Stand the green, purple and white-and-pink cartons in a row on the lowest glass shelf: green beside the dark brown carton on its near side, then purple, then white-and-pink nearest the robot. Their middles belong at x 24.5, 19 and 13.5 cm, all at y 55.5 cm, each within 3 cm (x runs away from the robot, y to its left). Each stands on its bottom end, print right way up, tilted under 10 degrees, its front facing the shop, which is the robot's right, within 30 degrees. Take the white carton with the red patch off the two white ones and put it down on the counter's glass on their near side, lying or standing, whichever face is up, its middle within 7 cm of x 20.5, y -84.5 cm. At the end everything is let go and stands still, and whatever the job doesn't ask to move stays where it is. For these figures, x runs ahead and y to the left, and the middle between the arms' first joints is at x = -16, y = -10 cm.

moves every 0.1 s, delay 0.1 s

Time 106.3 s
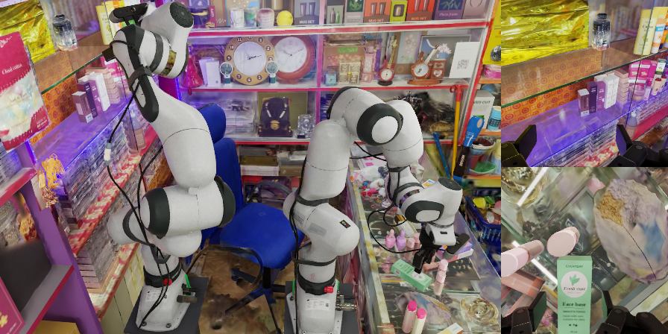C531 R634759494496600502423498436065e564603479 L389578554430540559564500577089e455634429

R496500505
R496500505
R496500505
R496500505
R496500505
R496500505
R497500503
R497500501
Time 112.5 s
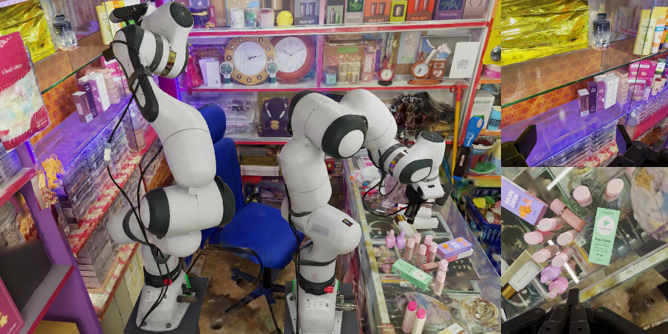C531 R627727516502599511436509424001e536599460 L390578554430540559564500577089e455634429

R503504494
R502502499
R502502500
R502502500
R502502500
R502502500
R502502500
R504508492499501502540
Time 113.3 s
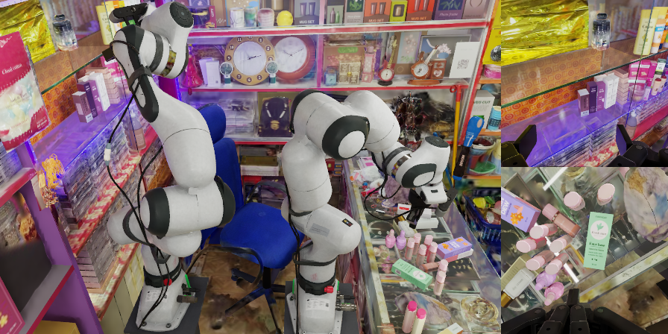C531 R628728513501599511435509425001e538599460 L390578554430540559564500577089e455634429

R507514485499502504540
R512526471500505507540
R516535461501507510540
R518543458502508512540
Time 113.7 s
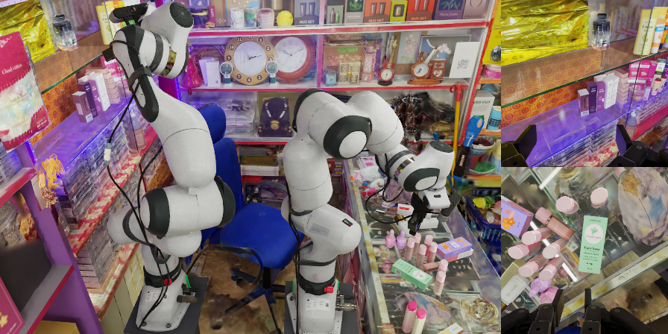C531 R629731508497599511433507426033e540599461 L390578554430540559564500577089e455634429

R520548458501509512532
R515551472500506509520
R510553485499504506507
R505549497498502504500
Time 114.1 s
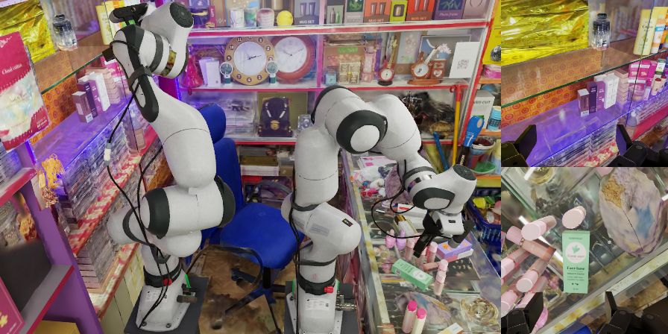C531 R632744497488598516427502432072e552600468 L390578554430540559564500577089e455634429

R501544503498501502500
R501534505
R501526506
R502515504
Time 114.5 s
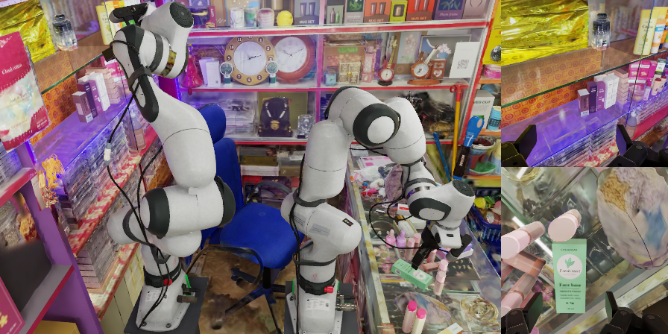C531 R632756497486598514426500432072e562603478 L390578554430540559564500577089e455634429

R502508503
R503503503
R502501503
R502501503
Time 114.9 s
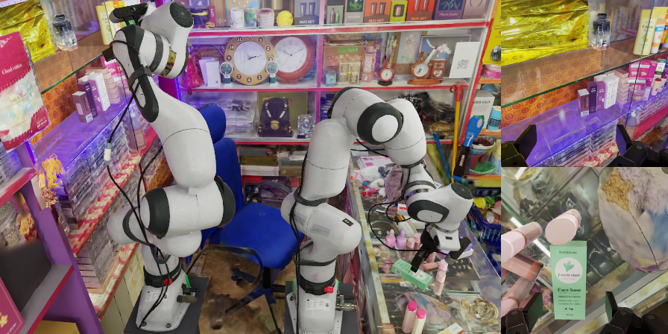C531 R632759497486598513427499432072e565604481 L390578554430540559564500577089e455634429

R501501503
R501501503
R501501503
R501501503
R501501503
R501501502
R501502502
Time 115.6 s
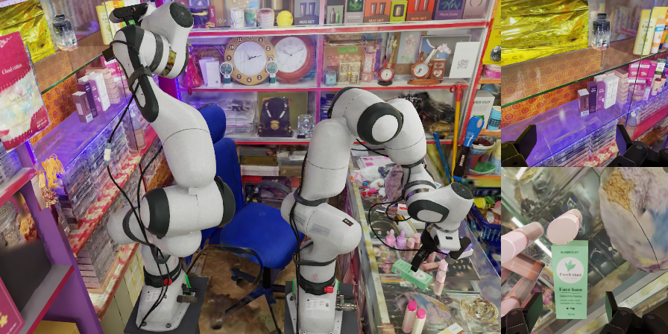C531 R632758497486598514426500432072e565604481 L390578554430540559564500577089e455634429

R500502501
hold
hold
hold
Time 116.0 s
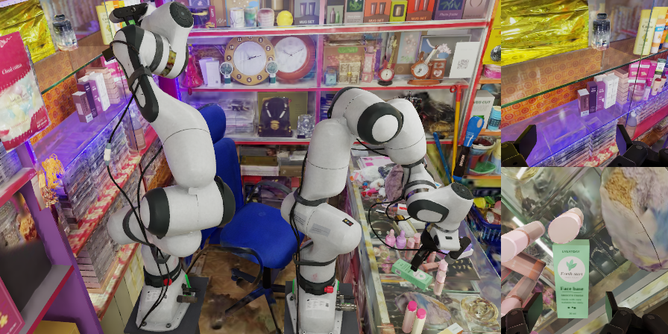C531 R632758498486598515426500433072e565604481 L390578554430540559564500577089e455634429

hold
R498514502
R496525504
R495537505
R494545503
R496541501
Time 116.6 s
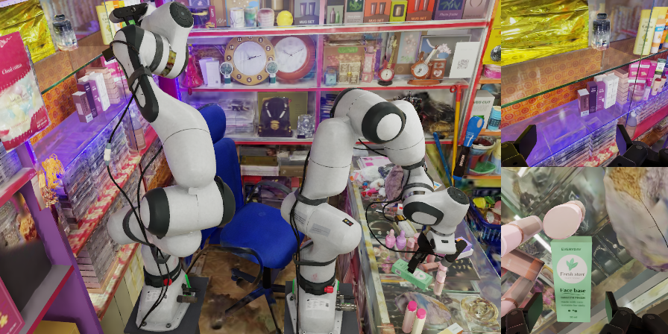C531 R631764500487598516426501433072e569606485 L390578554430540559564500577089e455634429

R498534499
R502520497
R504508497
R505500497
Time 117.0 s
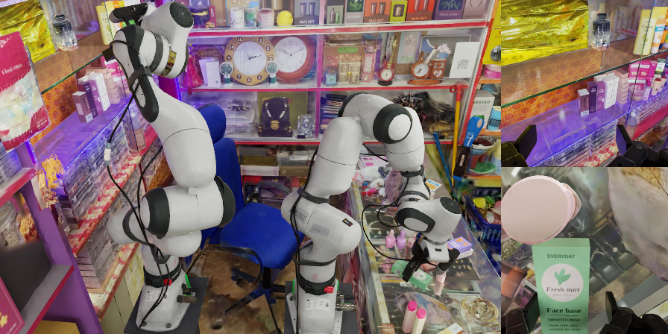C531 R628775501486598513427498432072e576612493 L390578554430540559564500577089e455634429

R504496498
R502495498
R500496499
R499496500
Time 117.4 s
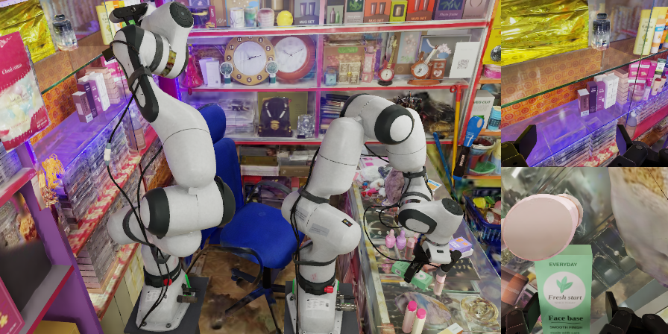C531 R630775500486598513426499432072e577612493 L390578554430540559564500577089e455634429

R499496501
R499496501
R499496501
R499496500
R498496500
R499496500
R498496500
R498496500
R498496500
R498496500
R498496500
R499496500
R499496500
R498496501
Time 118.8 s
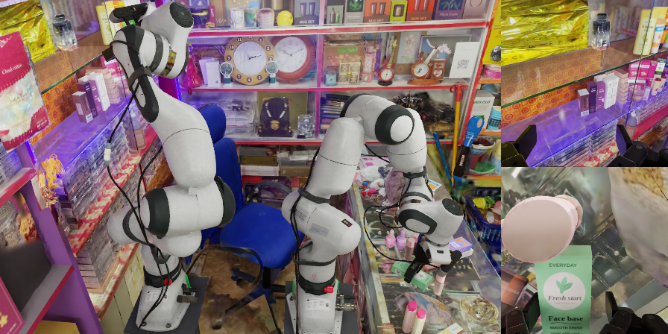C531 R630775500486598513426499433072e577613493 L390578554430540559564500577089e455634429

R498496501
R498496502
R498496501
R498496501501500500460
R498496501501500500460
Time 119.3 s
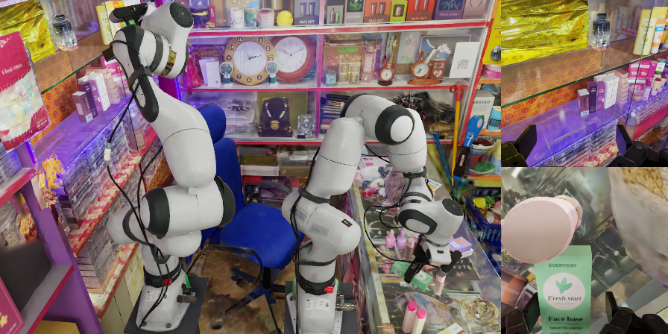C531 R630776500486598514426499433072e577613493 L390578554430540559564500577089e455634429

R498496501501500500460
R498496501501500500460
R498496501501500501460
R497496501501500501460
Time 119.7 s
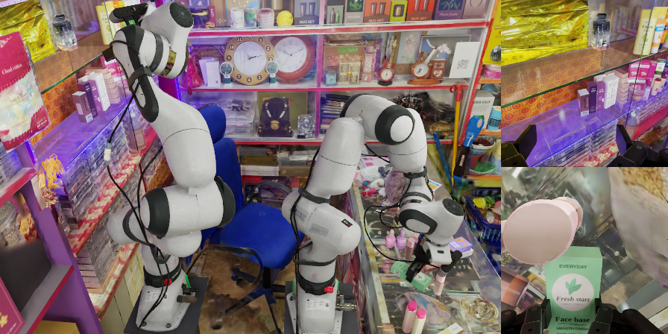C531 R630775500486598514426499433046e577612493 L390578554430540559564500577089e455634429

R497496501501500501460
R497496501
R497496501
R497496501
R497497501
R498497501
R498498500
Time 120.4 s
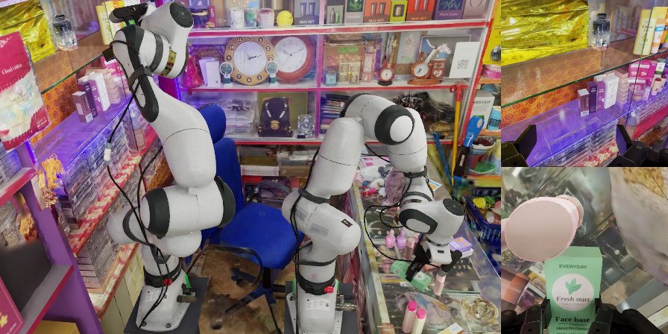C531 R630775500486598514426499433046e577612492 L390578554430540559564500577089e455634429

R498499499
R498499499
R498499499
R498499499
R498499499
R498500499
R498500499
R498500498
R498500498
R498500498
R499499499
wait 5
R497494498
R496488497
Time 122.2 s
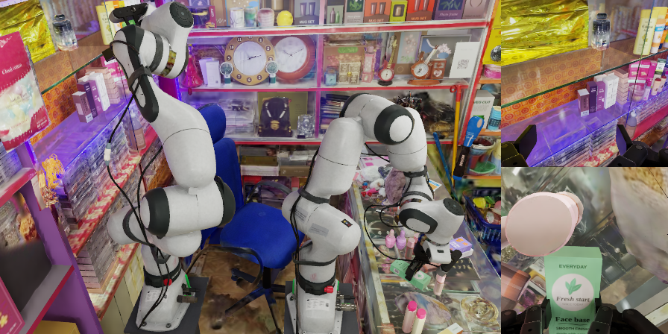C531 R630774500486598515426499433046e576611491 L390578554430540559564500576089e455634429

R494475497
R492464498
R493448501
R493437504
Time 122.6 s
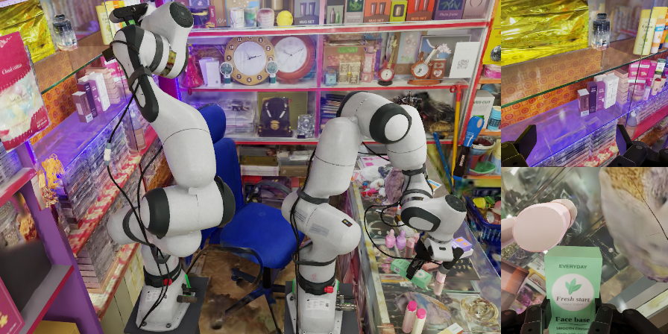C531 R629769498484598513427498432046e571608487 L390578554430540559564500576089e455634429

R492423510502501498490
R492414515503500497490
R489413533505493495490
R486415550506488493490
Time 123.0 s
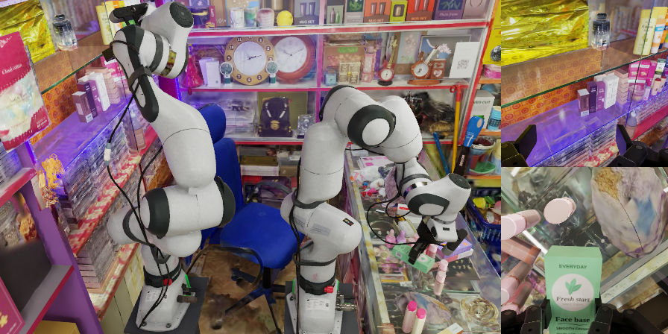C531 R627748499484598512428497430046e555601472 L390578554430540559564500576089e455634429

R484428568506481490490
R482442580505477489490
R482457587504474488490
R483468590503472488490
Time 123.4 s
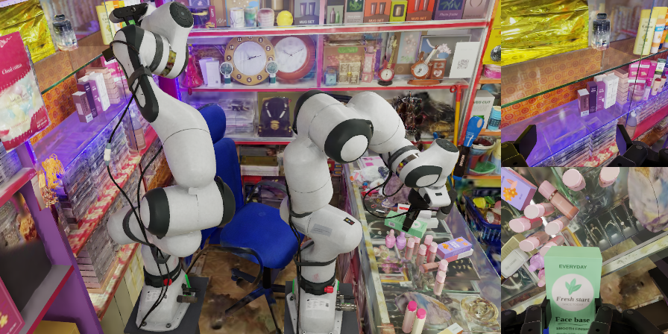C531 R622726517490598518444509418046e539599458 L390578554430540559564500576089e455634429

R485475591503471487490
R490478594504470486490
R487478595505469486490
R484480595506469487490
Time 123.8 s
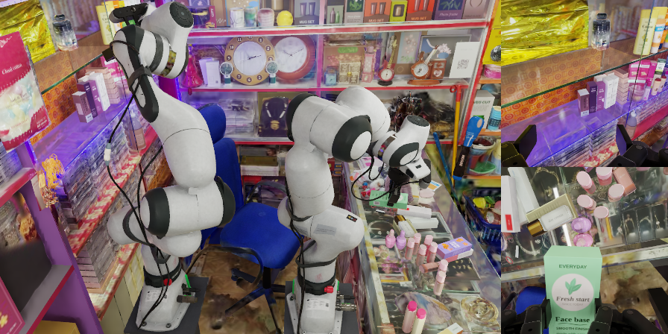C531 R614717542497598520472518406046e537599457 L390578554430540559564500576089e455634429

R475480593506469487490
R469481592507468488490
R459480588507468488490
R451479585508469489490
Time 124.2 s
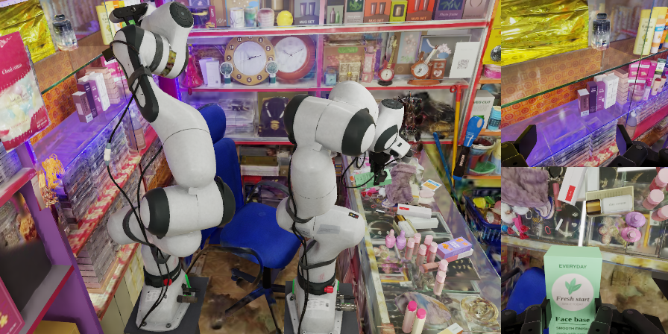C531 R605709565503597526507525404046e538599459 L390578554430540559564500576089e455634429

R443477580508470490490
R437475576509470490490
R430473570510470491490
R425471565510471492490
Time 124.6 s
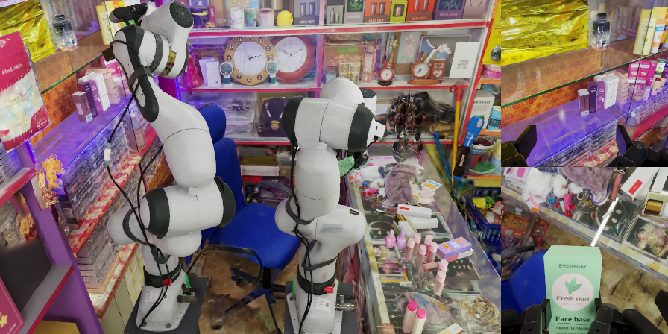C531 R587701584505594534540529413046e538599460 L390578554430540559564500576089e455634429

R420468559510472493490
R416466554511472494490
R413463549512473494490
R410463545512473495490
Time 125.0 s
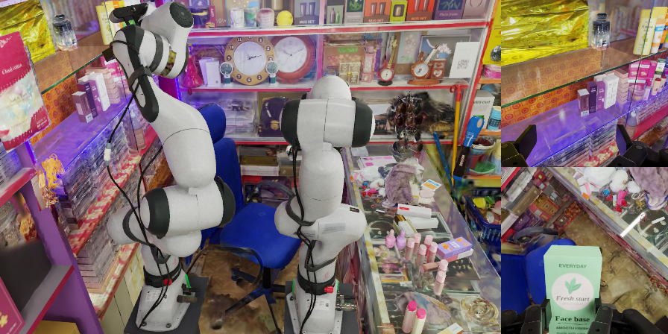C531 R565693598503591542566530431046e537599460 L390578554430540559564500576089e455634429

R407463541511474496490
R405463538511475497490
R404463536511475497490
R403464535511475498490
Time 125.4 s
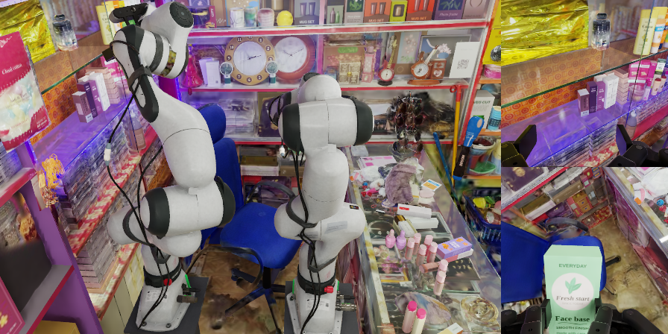C531 R539682607497586551583530454046e537599459 L390578554430540559564500576089e455634429

R402464532512476498490
R401465532512476499490
R399467530512476499490
R397470530511476499490
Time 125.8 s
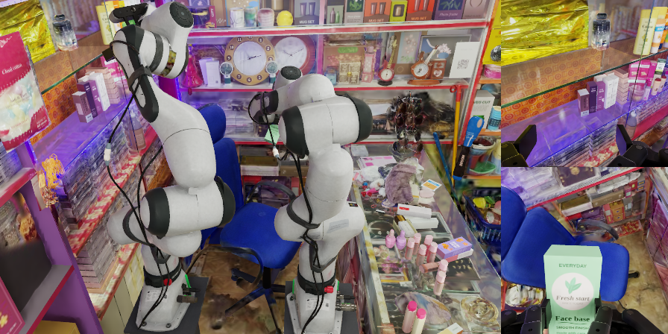C531 R513671612488580559593529479046e536599459 L390578554430540559564500576089e455634429

R395472530511476500490
R393473530511476500490
R392474528511476501490
R390475525511476502490
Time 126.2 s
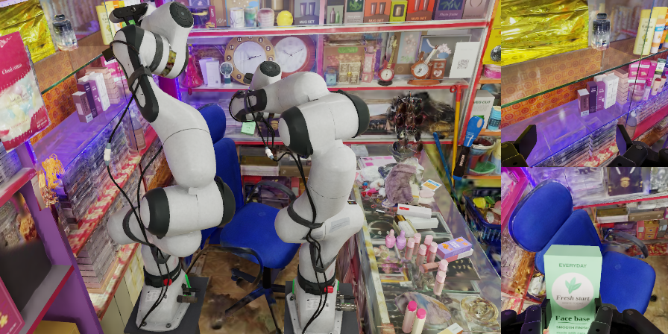C531 R487660614477574564597525505046e536599462 L390578554430540559564500576089e455634429

R389475520511476503490
R388476516511477503490
R388476510511477503490
R388477506511478504490
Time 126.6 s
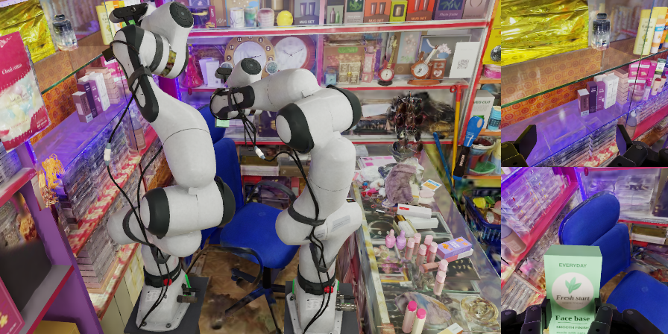C531 R459651615463566565593521531046e534599468 L390578554430540559564500576089e455634429

R388478499511478505490
R389479494511479505490
R390481487511479506490
R390482482511480507490
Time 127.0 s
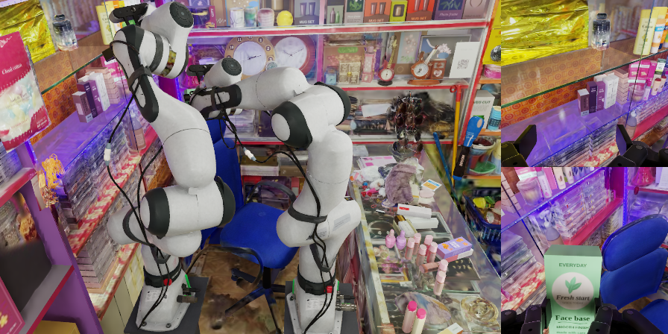C531 R431643610449558564583515553046e530599474 L390578554430540559564500576089e455634429

R391482479511481507490
R392483477510481508490
R392484477510481508490
R392484478510482509490
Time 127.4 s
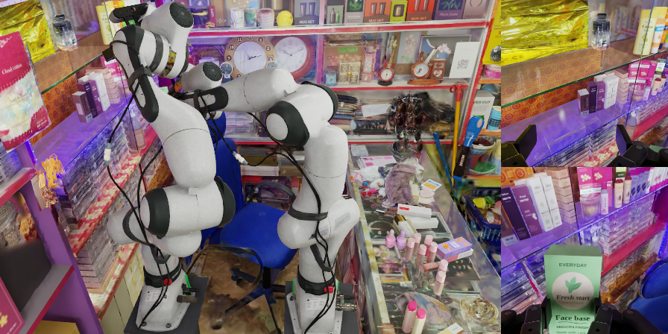C531 R404636599435549559571509570046e525600480 L390578554430540559564500576089e455634429

R390485480509483510490
R388487482509483510490
R385489487509484510490
R383491491509484511490
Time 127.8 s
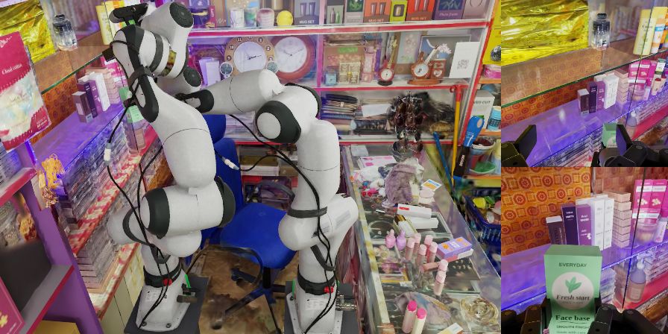C531 R377629588423539551556503583046e516604488 L390578554430540559564500576089e455634429

R386496500507486512490
R389500507506488512490
R402506517504491511490
R412509523503494511490
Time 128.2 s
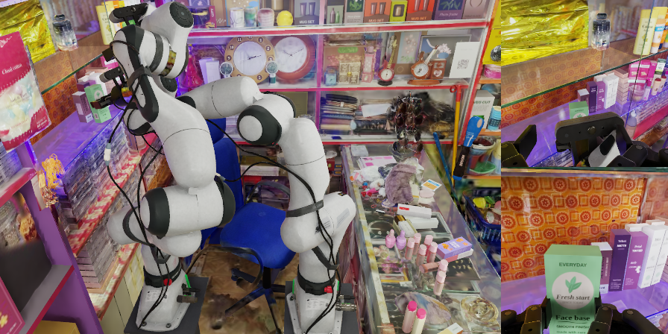C531 R350625582414530542543499590046e503613499 L390578554430540559564500576089e455634429

R430513526502496509490
R444515524501498507490
R461515519500499505490
R473514513499500504490
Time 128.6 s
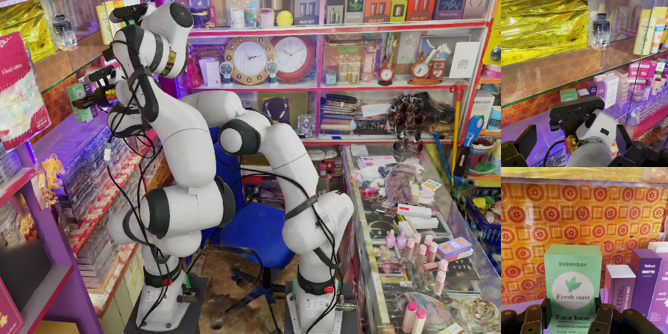C531 R334625587411523539539498592046e489627507 L390578554430540559564500576089e455634429

R481513508498500503490
R484514505
R486515503
R486518503
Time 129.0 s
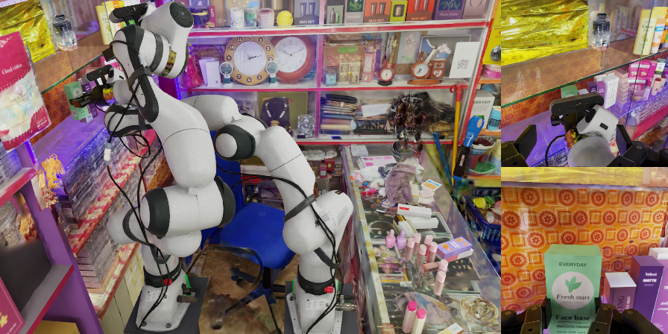C531 R332623589410521539540498592046e486631509 L390578554430540559564500576089e455634429

R486519503
R486520503
R486520503
R486520503
R486520503
R487519504
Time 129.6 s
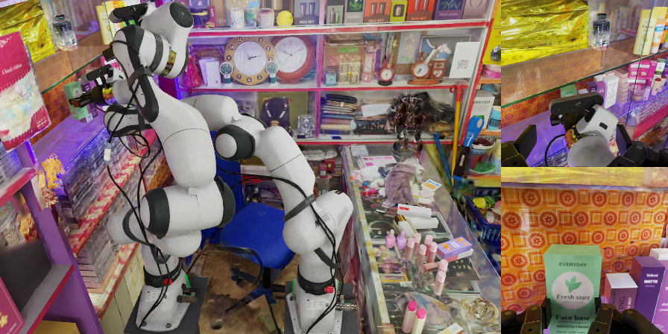C531 R331624588410521539539499592046e485632509 L390578554430540559564500576089e455634429

R490515506
R494509507
R498502507
R501497505
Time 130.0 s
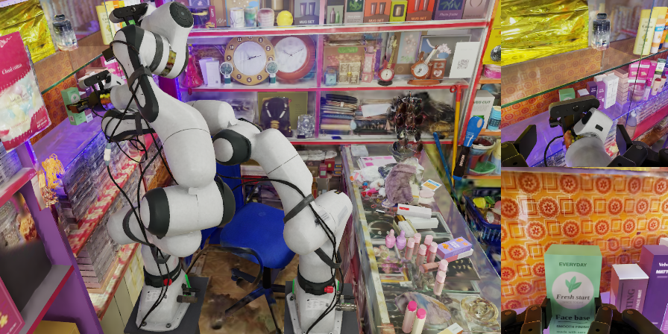C531 R328629588410522538539500592046e483635510 L390578554430540559564500576089e455634429

R502496503
R502497502
R502499501
hold
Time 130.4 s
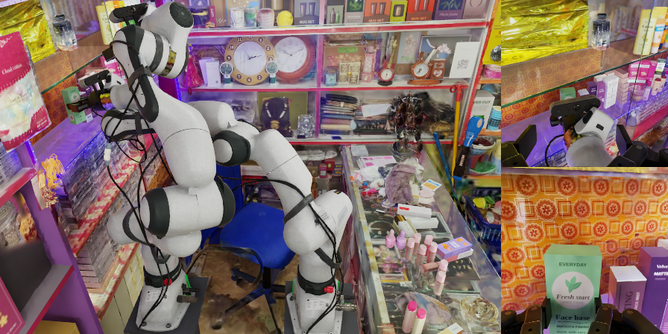C531 R328628589410521538539500592046e482637510 L390578554430540559564500576089e455634429

R502500501
R502500502
R502500502
R502500502
R502500502
R502500502
R502500502
R502500501
R501499501
hold
R495502505
R488505509500500500490
R482511512
R477515514501500500490
R480518511
R485518508
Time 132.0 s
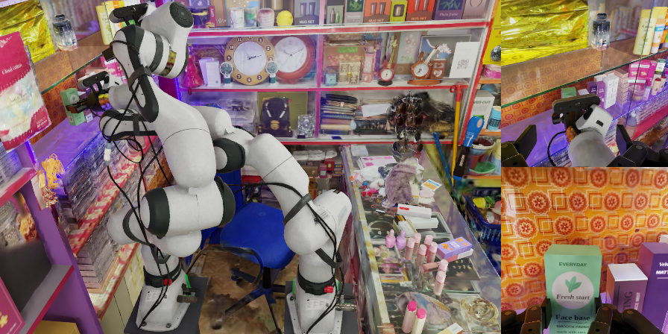C531 R324631592410523538539500592046e478644511 L390578554430540559564500576089e455634429

R491515504
R496510502
R498505501
R499505500
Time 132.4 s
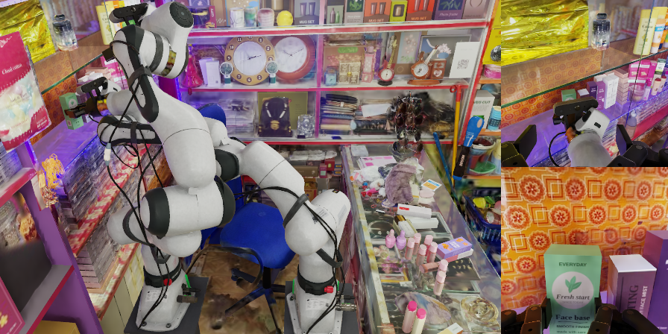C531 R322635594410521539540501592046e473652511 L390578554430540559564500576089e455634429

R499505500
R499505500
R499505500
R499505500
R499505500
R499504500
R499504500
R499504500
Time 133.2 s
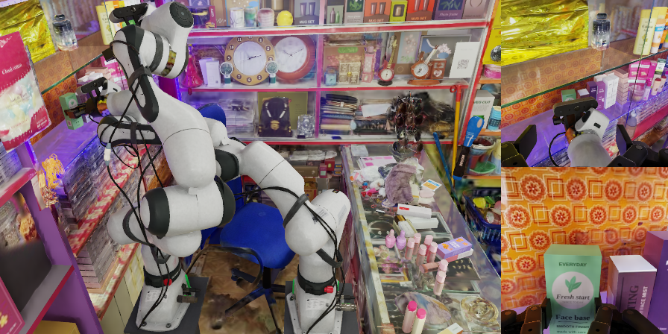C531 R322636594410520539540499592046e473652511 L390578554430540559564500576089e455634429

R499504500
R499504500
R499504500
R499504500500500499520
R499504500500500499520
R499504500500500499520
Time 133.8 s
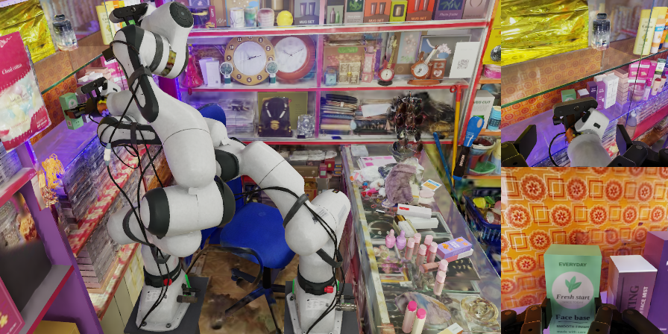C531 R322636594410520539539499592048e473653511 L390578554430540559564500576089e455634429

R500503500500500500516
R500498500
R501493499
R501490499
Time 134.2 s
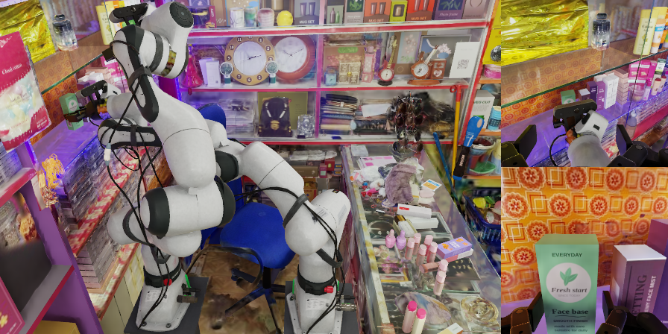C531 R321639594410522539539499592066e473654511 L390578554430540559564500576089e455634429

R501490499
R501490499
R501490499
R501490499
R501491499
R510491495
R519491491
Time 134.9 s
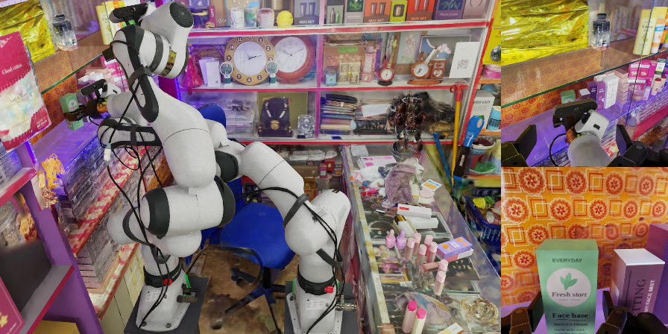C531 R321637594410520539540499592066e474653511 L390578554430540559564500576089e455634429

R537491484
R540495482498499496500
R557494474498499494500
R578497469496501491518
